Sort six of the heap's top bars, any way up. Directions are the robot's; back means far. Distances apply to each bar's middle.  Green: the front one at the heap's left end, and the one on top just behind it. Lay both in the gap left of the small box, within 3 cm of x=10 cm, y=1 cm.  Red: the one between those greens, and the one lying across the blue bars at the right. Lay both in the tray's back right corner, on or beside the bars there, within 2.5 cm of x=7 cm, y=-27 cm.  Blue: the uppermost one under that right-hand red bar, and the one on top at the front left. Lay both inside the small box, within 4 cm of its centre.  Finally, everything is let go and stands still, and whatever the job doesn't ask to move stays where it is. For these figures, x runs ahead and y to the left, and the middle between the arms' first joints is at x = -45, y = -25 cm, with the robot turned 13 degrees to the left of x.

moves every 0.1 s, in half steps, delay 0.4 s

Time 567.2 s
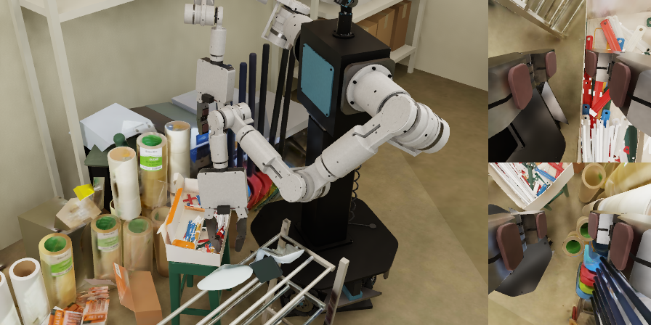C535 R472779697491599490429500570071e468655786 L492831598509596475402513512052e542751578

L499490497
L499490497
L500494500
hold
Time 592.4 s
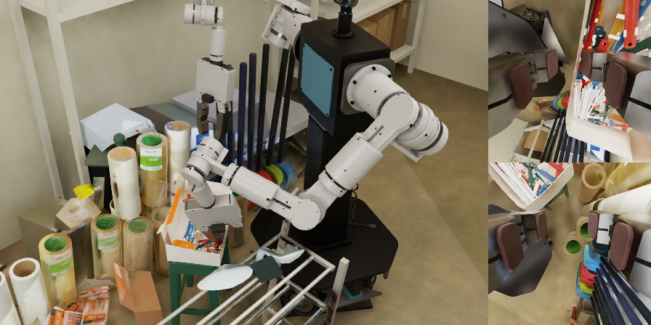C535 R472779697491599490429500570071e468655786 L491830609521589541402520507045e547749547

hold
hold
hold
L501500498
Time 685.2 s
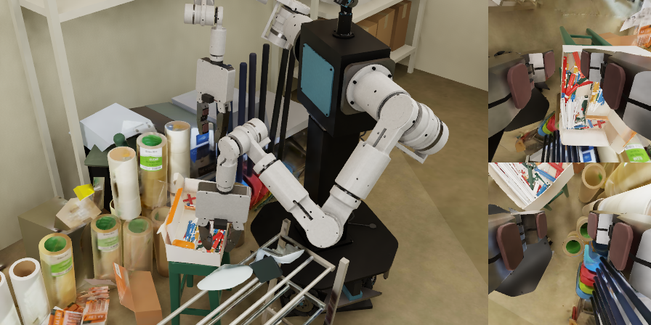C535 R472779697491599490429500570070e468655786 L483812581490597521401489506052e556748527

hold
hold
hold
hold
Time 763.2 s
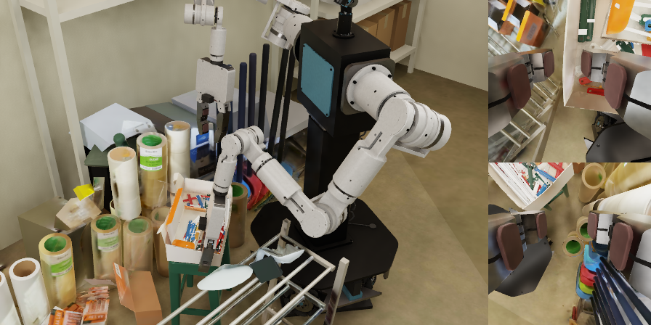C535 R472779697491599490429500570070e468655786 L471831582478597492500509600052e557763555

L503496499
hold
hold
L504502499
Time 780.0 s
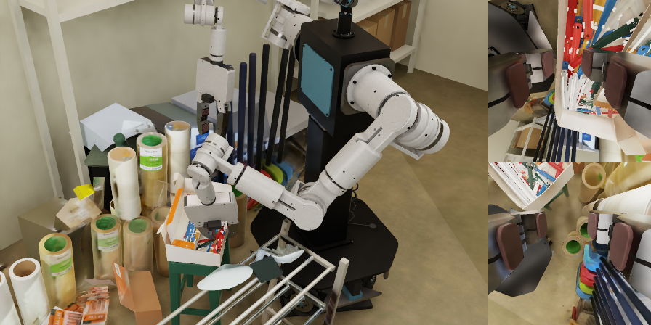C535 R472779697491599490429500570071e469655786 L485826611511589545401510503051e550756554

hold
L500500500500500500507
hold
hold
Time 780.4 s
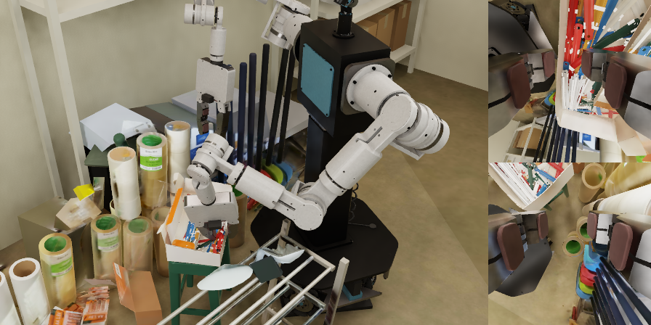C535 R472779697491599490429500570070e469655786 L485826611511589544401511503050e550756554

hold
L500500500500500500506
L500500500500500500506
hold
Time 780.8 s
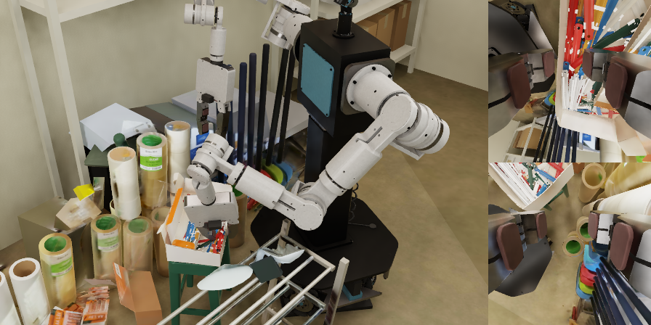C535 R472779697491599490429500570071e469655786 L485826611511589544401511503051e550756554

hold
hold
L500500500500500500507
hold
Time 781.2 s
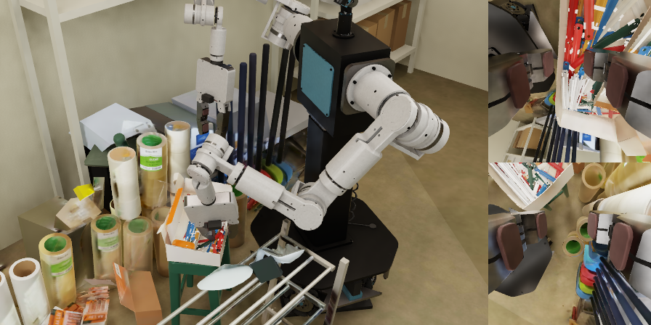C535 R472779697491599490429500570070e469655786 L485826611511589544401511503054e550756554

hold
hold
L500500500500500500507
L500500500500500500505
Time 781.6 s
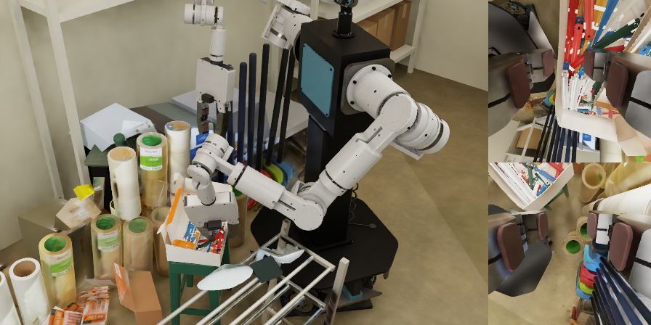C535 R472779697491599490429500570070e469655786 L485826611511589544401511503054e550756554

hold
hold
L500500500500500500505
L500500500500500500505
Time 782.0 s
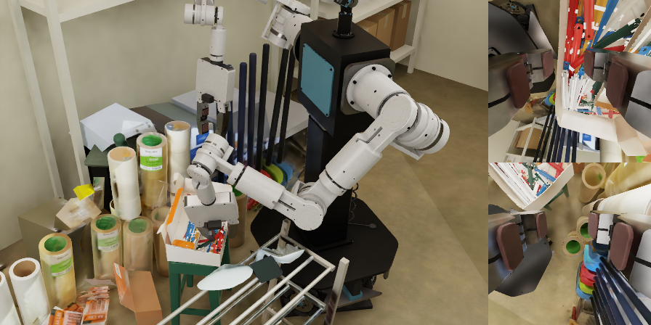C535 R472779697491599490429500570071e469655786 L485826611511589544401511503056e550756554

hold
hold
hold
L500500500500500500508
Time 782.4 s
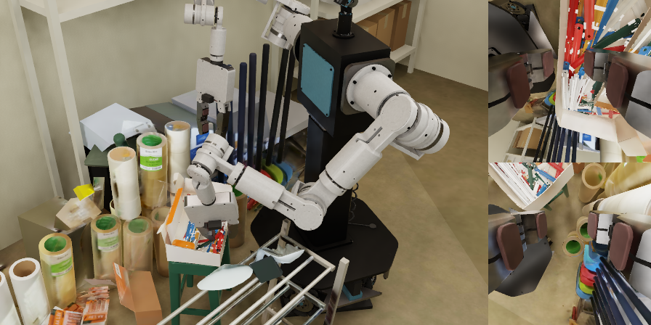C535 R472779697491599490429500570070e469655786 L485826611511589544401511503057e550756554

hold
hold
hold
L500500500500500500507
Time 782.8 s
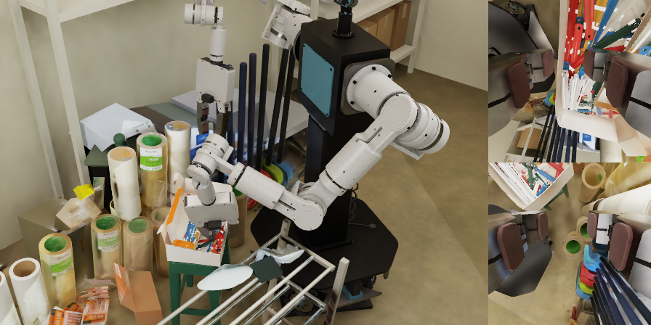C535 R472779697491599490429500570070e469655786 L485826611511589544401511503057e550756554

hold
hold
hold
L500500500500500500505
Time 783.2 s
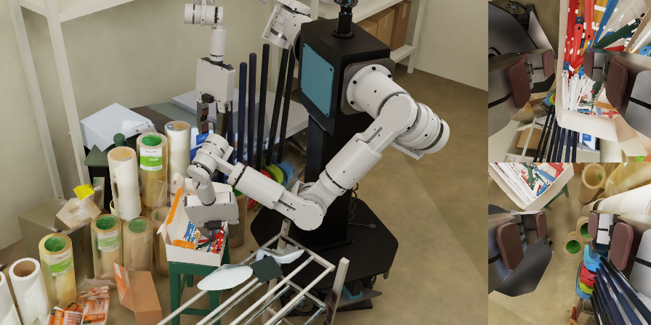C535 R472779697491599490429500570071e469655786 L485826611511589544401511503056e550756554

L500500500500500500505
hold
hold
hold
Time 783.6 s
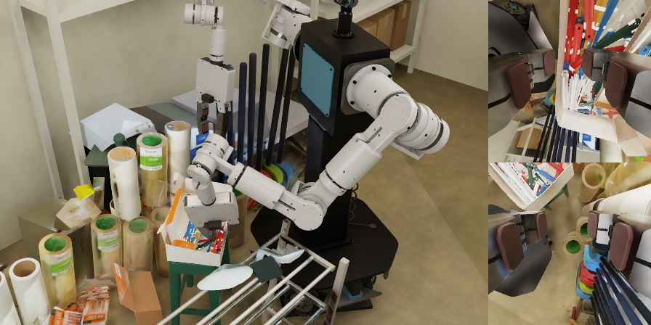C535 R472779697491599490429500570070e469655786 L485826611511589544401511503055e550756554

L500500500500500500507
hold
hold
hold
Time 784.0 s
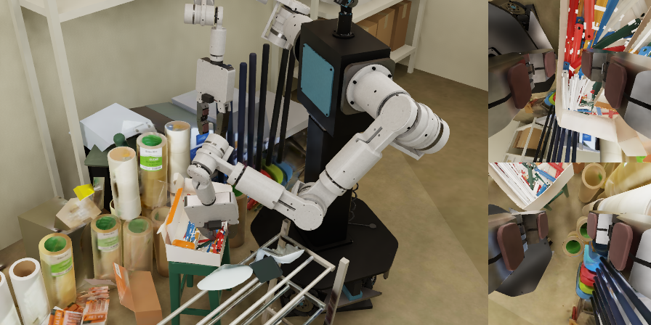C535 R472779697491599490429500570070e469655786 L485826611511589544401511503053e550756554

L500500500500500500507
hold
hold
hold
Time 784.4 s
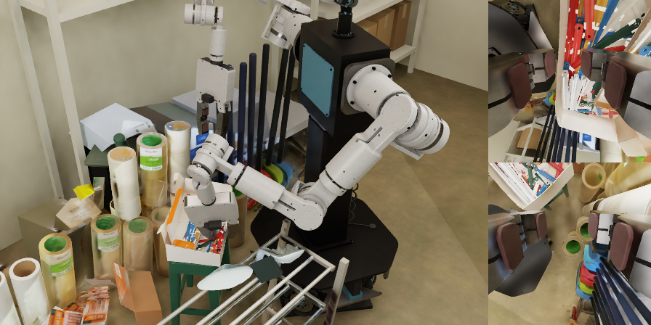C535 R472779697491599490429500570071e469655786 L485826611511589544401511503051e550756554

L500500500500500500506
L500500500500500500506
hold
hold
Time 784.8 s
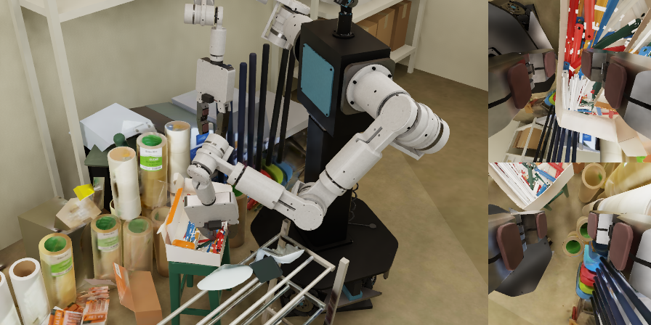C535 R472779697491599490429500570070e469655786 L485826611511589544401511503050e550756554

L502500501500500500505
L500500500500500500506
hold
hold
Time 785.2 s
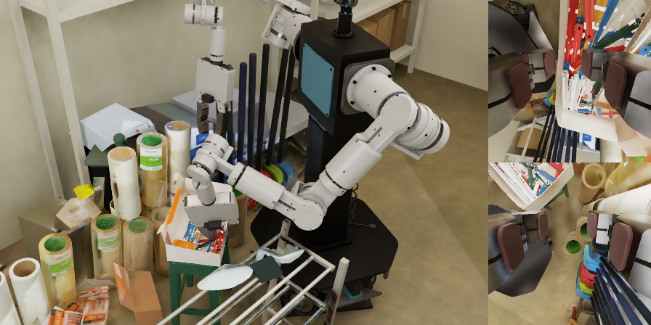C535 R472779697491599490429500570070e469655786 L485826611511589544401511503050e550756554

L501502498
L501504498500500500507
L501504496
L501504496e501496481
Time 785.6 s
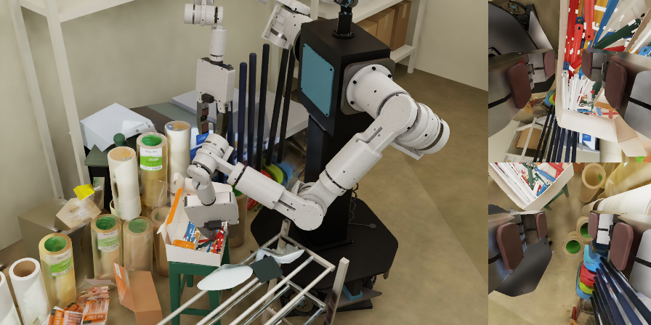C535 R472779697491599490429500570071e469655786 L485826611511589544401511503050e550756554

L501504496e499494478
L501504496500500500506
L501502498500500500506
L501502498
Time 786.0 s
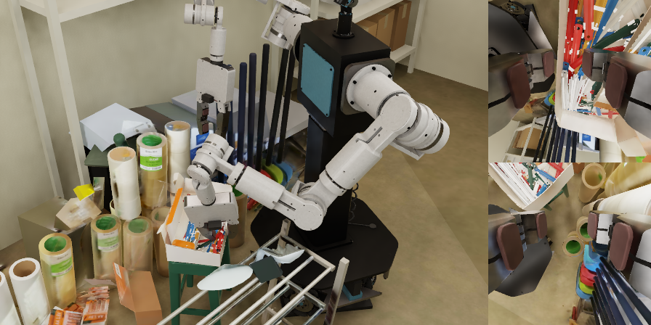C535 R472779697491599490429500570070e469655786 L485827611511589544401511503052e550756554

L501504498
L501504498500500500506e499494485
L500504500e499494485
L499504496
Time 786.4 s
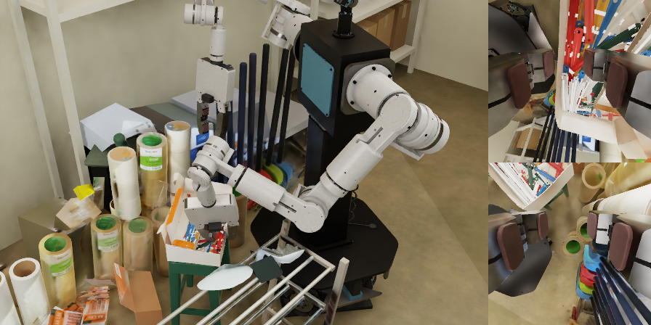C535 R472779697491599490429500570070e469655786 L485828610511589544401511503051e550755551

L501504498
L500504500500500500507
L500504500
hold
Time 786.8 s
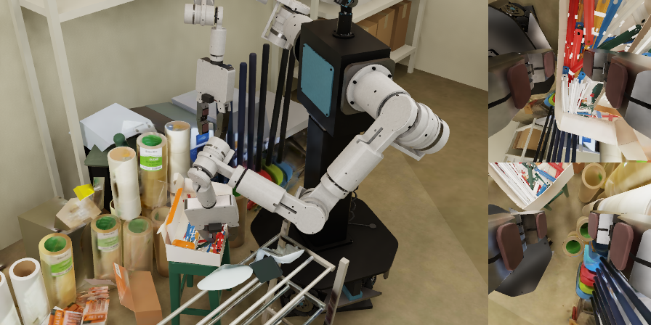C535 R472779697491599490429500570071e469655786 L485828610511589544401510503051e550755550

L500504500
L500504500500500500506e498494489
L500504500e498494487
L501504496
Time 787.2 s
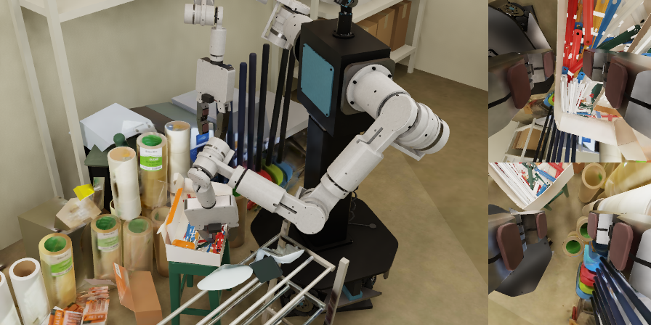C535 R472779697491599490429500570070e469655786 L485828610511589544401510503052e550755549

L501504498
L500500500
L500500500
L502502494
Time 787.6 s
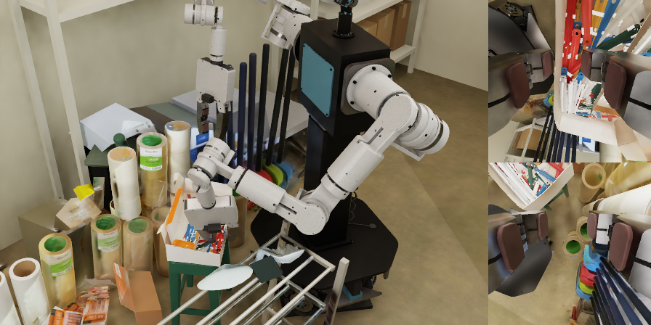C535 R472779697491599490429500570070e469655786 L484829610510589545401510504053e550754548

L501496498
L500496500
hold
hold
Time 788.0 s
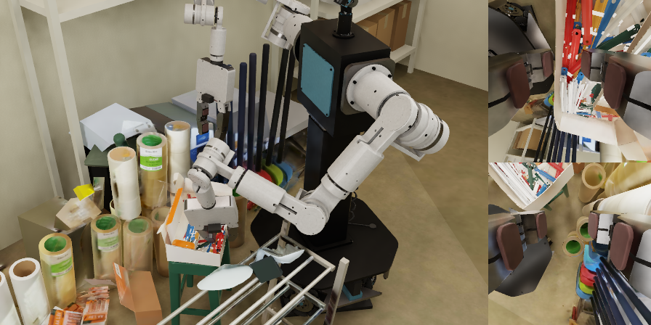C535 R472779697491599490429500570071e469655786 L484829610510589545401510504054e550754548

L501500496
L504500495
L501500496
L501502496
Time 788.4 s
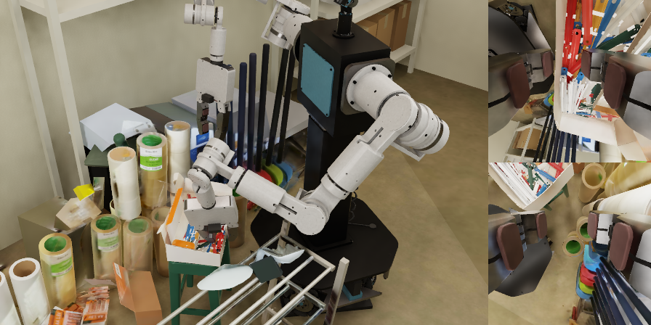C535 R472779697491599490429500570070e469655786 L484829610510589545401510503054e550754548

L502502494
L501500496
L501500496
L501500496
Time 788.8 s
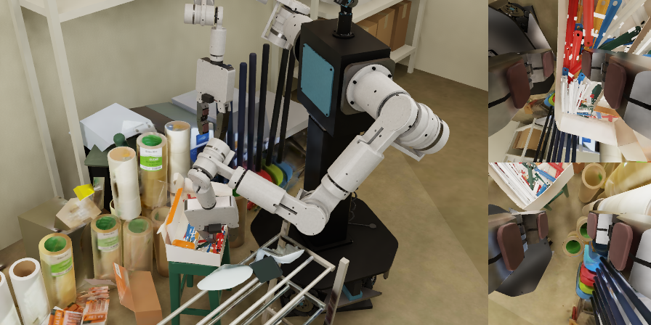C535 R472779697491599490429500570070e469655786 L485829609511589545401510503054e551754547

L499500496
L499500496
L500500494
L499500496
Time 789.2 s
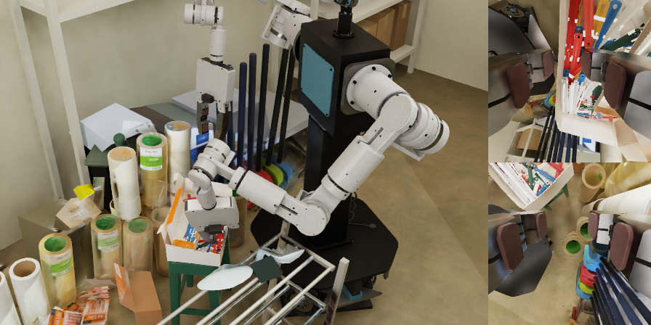C535 R472779697491599490429500570071e469655786 L485829609511589544401510504054e551754547

L501502496
L501502496
L499500496
L499500496
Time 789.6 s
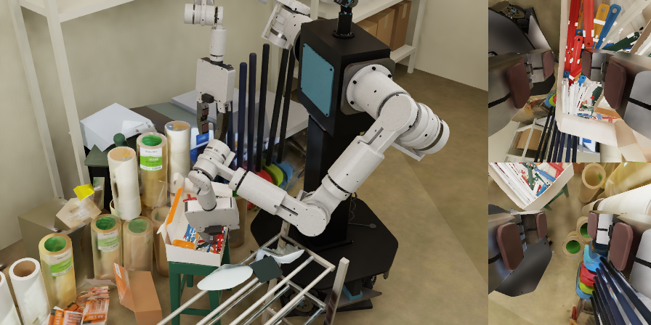C535 R472779697491599490429500570070e469655786 L485829608511589544401510504054e551754546

hold
L501500496
L502500494
L500500494
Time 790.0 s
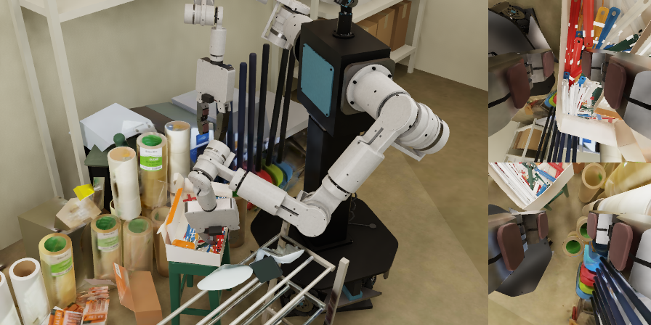C535 R472779697491599490429500570070e469655786 L485829607511589545401510504054e551754546

hold
hold
L501502496
L501500496
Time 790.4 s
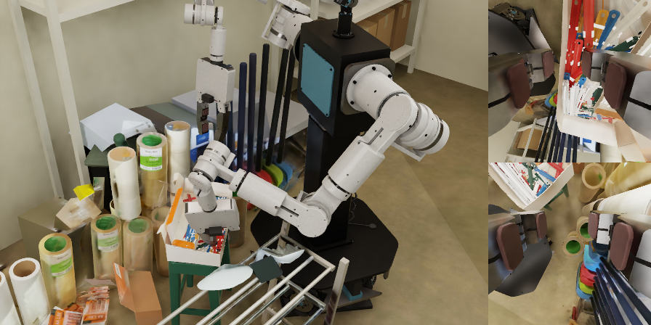C535 R472779697491599490429500570071e469655786 L485829606511589545401510504054e551754546

L499500496
L500500500
L500500500
hold
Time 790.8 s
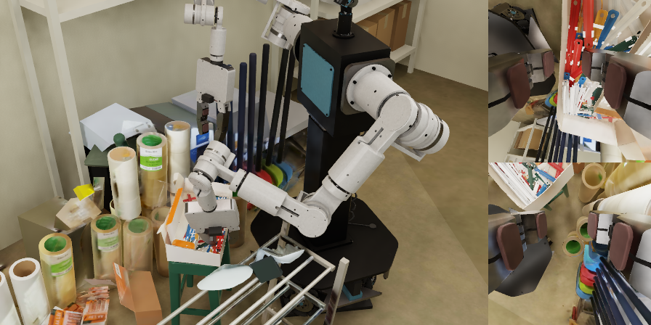C535 R472779697491599490429500570070e469655786 L485829606510589545401509504054e552754545

hold
hold
hold
hold
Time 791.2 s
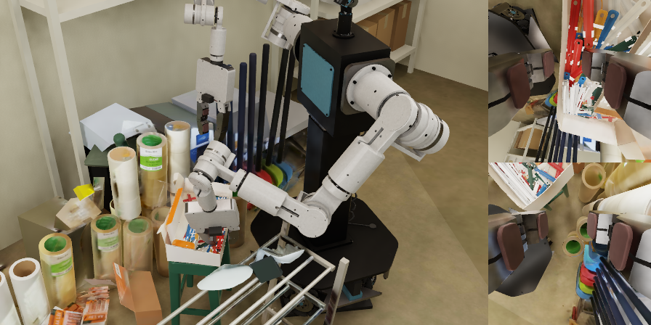C535 R472779697491599490429500570070e469655786 L485829606510589545401510504054e552754545

hold
hold
hold
hold
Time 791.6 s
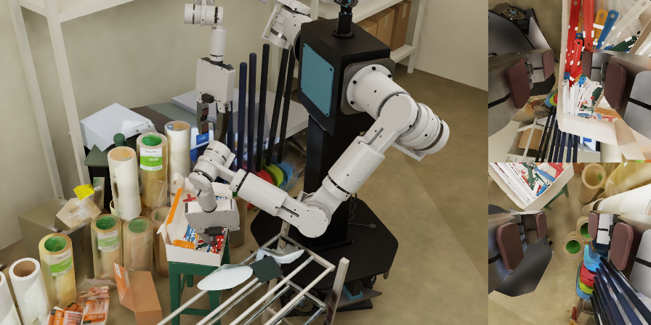C535 R472779697491599490429500570071e469655786 L485829606510589545401510504054e552754545

hold
hold
hold
hold
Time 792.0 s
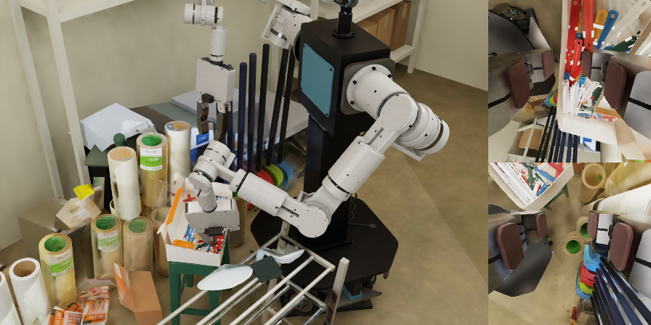C535 R472779697491599490429500570070e469655786 L485829606510589545401510504054e552754545

hold
hold
hold
hold
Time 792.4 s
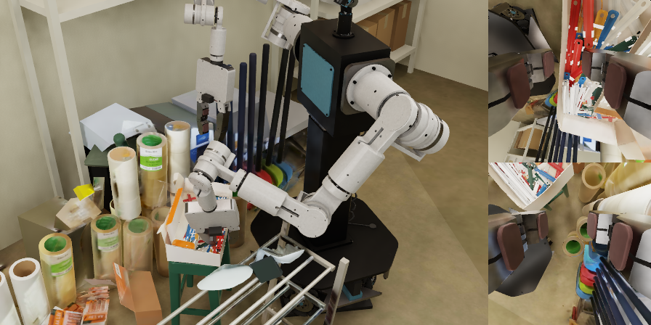C535 R472779697491599490429500570070e469655786 L485829606510589545401510504054e552754545

hold
hold
hold
hold
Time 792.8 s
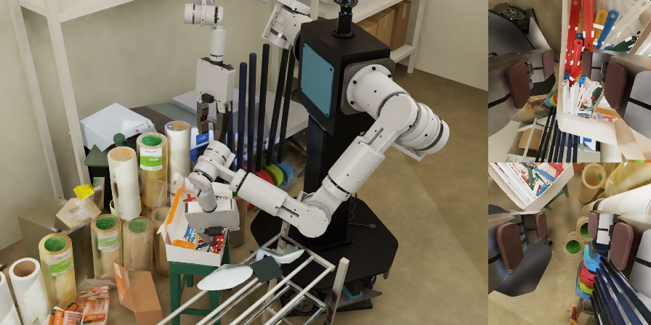C535 R472779697491599490429500570071e469655786 L485829606510589545401510504054e552754545

hold
hold
hold
hold
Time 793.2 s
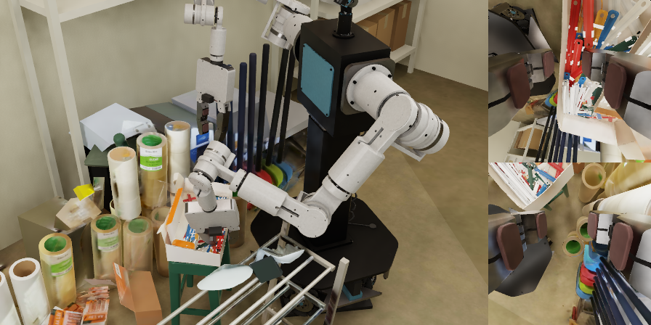C535 R472779697491599490429500570070e469655786 L485829606510589545401510504054e552754545

hold
hold
hold
hold
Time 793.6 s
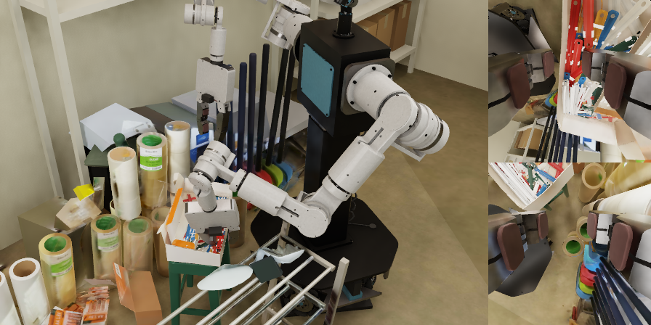C535 R472779697491599490429500570070e469655786 L485829606510589545401510504054e552754545

hold
hold
hold
hold
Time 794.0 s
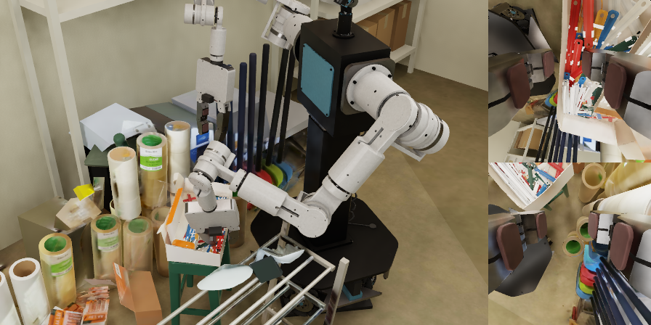C535 R472779697491599490429500570071e469655786 L485829606510589545401510504054e552754545

hold
hold
hold
hold
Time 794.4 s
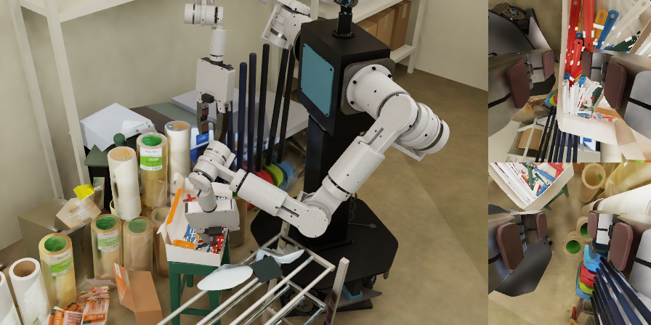C535 R472779697491599490429500570070e469655786 L485829606510589545401510504054e552754545

hold
hold
hold
hold
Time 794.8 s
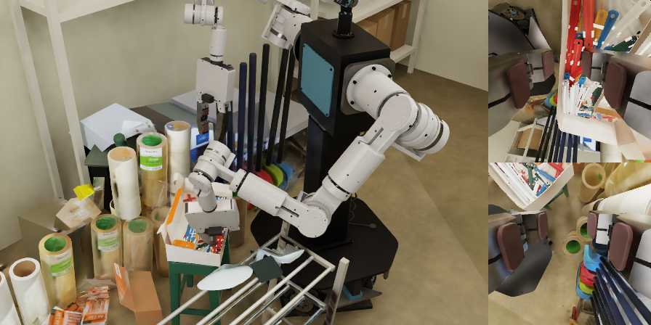C535 R472779697491599490429500570070e469655786 L485829606510589545401510504054e552754545

hold
hold
hold
hold
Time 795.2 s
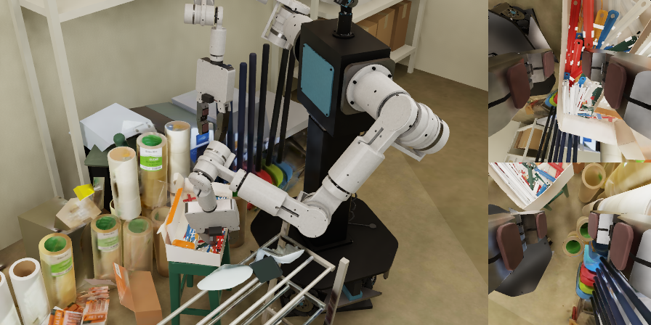C535 R472779697491599490429500570071e469655786 L485829606510589545401510504054e552754545

hold
hold
L501492498
L499484497
